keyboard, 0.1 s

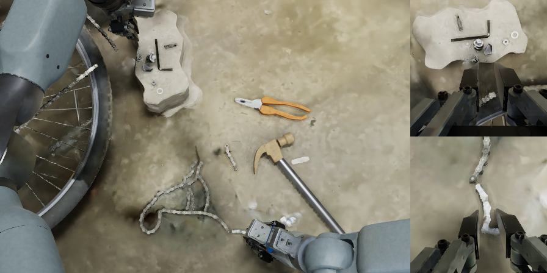R 103 1252 58, -45 87 21, 42 0 91, 20. L -149 1019 470, 20 98 -5, 3 -5 -100, 16. Camera 1264, 0 97 23, 100 0 0

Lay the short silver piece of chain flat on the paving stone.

R> a1 w1 x1 L> a2 r2 x1
